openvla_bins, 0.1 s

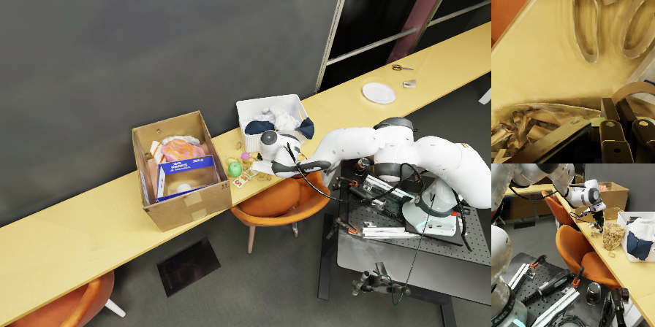R 128 -2 1354, 9 31 95, -95 -25 17, 6. Camera 1151, 0 -59 -81

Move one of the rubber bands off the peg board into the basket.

136 134 129 128 124 123 0
